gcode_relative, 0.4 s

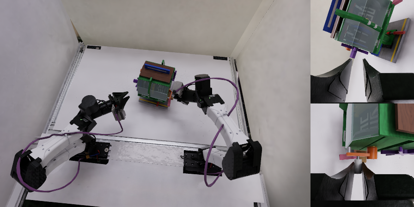R 285 -123 181, 33 78 -53, 93 -18 32, 14. L 243 121 210, 55 -83 -6, -46 -25 -85, 24. Camera -161 -50 922, 47 3 -88, 10 -99 2

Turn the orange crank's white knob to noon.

T1 G91 G1 X3.4 Y-0.3 Z-9.3 A0.0 B0.0 C0.0 S0.0
T2 G91 G1 X0.0 Y0.0 Z0.0 A0.0 B0.0 C0.0 S24.3
